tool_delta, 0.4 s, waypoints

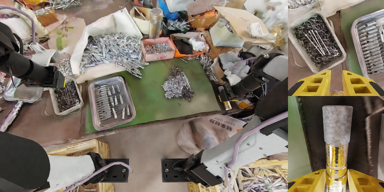R 403 531 242, -2 100 -1, 100 2 7, 26. L -316 379 234, 0 97 24, 100 0 0, 14. Camera 550, 0 90 44, 100 0 0

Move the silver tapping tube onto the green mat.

R513468471501499500495 L501500499500500500499
